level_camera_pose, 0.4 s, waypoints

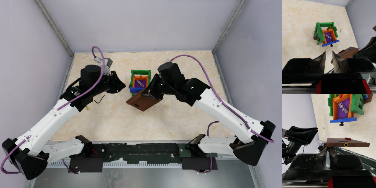R -1 589 331, -61 65 46, 68 72 -11, 6. L -114 605 390, 55 49 68, 82 -45 -34, 22. Camera 862, -2 88 48, 100 3 0
R500647333439565546568572489006 L471651347555549568582455466022

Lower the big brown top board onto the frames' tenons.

R500643340437570534556571459000 L471653355573525564568468434022
